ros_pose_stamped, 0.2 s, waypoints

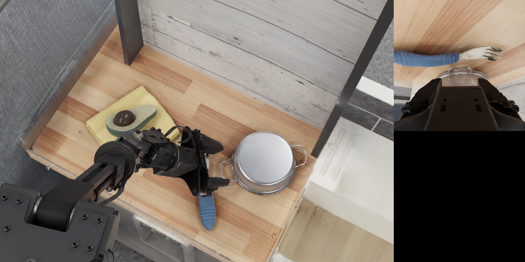R 297 -28 42, 44 -53 -73, 79 61 3, 45. Camera 31 -142 843, 35 19 -92, 48 -88 0
pose: {position: {x: 0.2968, y: -0.0281, z: 0.0418}, orientation: {x: 0.414, y: 0.832, z: -0.149, w: 0.337}}
gripper: {position: 0.0446}

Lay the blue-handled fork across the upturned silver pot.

pose: {position: {x: 0.2934, y: -0.0258, z: 0.0541}, orientation: {x: 0.468, y: 0.814, z: -0.115, w: 0.324}}
gripper: {position: 0.0402}
